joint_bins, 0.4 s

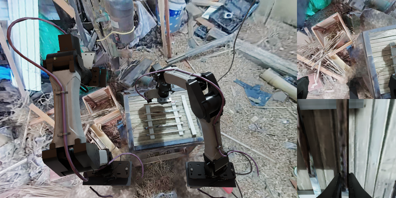R joints 30 124 89 -55 -1 -68, 349 -23 40, 1 2 -100, 99 15 1, 7. L joints 12 75 91 -79 6 11, 279 270 315, 46 -1 -89, -1 -100 0, 90. Camera -152 38 869, 53 1 -85, 1 -100 -1

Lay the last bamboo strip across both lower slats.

128 130 124 135 128 128 0 128 128 128 128 128 128 255
